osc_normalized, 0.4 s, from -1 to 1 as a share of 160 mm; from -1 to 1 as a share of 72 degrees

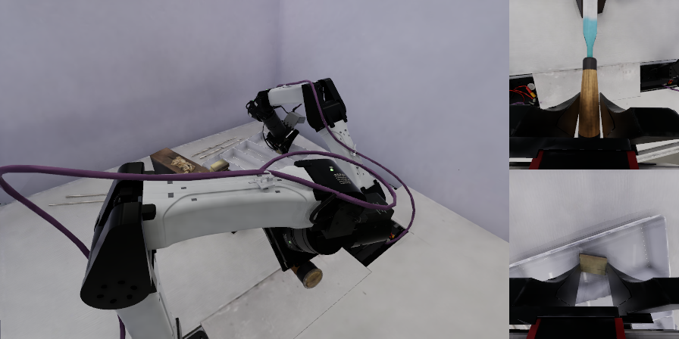R 447 -368 25, -5 -55 -83, -100 7 2, 48. L -10 21 181, 65 -17 -74, -12 -98 12, 33. Camera -251 274 633, 65 -47 -60, -59 -81 0

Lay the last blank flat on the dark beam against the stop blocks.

[-0.052, 0.023, 0.154, 0.000, 0.018, 0.021, 0.22, 0.000, 0.000, 0.000, 0.000, 0.000, 0.000, 0.53]
